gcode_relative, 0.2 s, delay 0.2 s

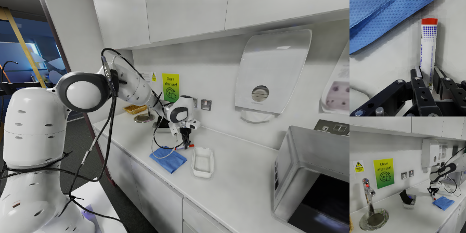R 627 -81 13, 0 0 -100, 57 82 0, 19. Camera 124 -474 529, 65 63 -42, 68 -73 -3

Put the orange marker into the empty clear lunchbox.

G91 G1 X-0.6 Y-0.1 Z0.1 A0.0 B0.0 C0.0 S0.3
